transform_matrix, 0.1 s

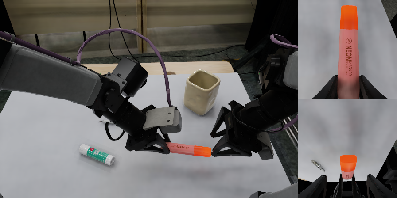R 196 -189 114, 8 52 -85, -99 17 1, 46. L 215 -76 83, -13 -69 -71, -98 18 1, 23. Camera -126 -25 578, 71 -3 -70, -4 -100 0
right matrix: -0.151 -0.985 0.083 0.196 -0.836 0.172 0.522 -0.189 -0.528 0.010 -0.849 0.114; gripper: 0.046
left matrix: -0.121 -0.984 -0.133 0.215 -0.703 0.179 -0.688 -0.076 0.700 0.010 -0.714 0.083; gripper: 0.023

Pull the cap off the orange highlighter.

right matrix: -0.147 -0.986 0.082 0.196 -0.837 0.168 0.521 -0.186 -0.527 0.008 -0.850 0.109; gripper: 0.045
left matrix: -0.120 -0.984 -0.133 0.215 -0.704 0.179 -0.687 -0.076 0.700 0.011 -0.714 0.082; gripper: 0.000
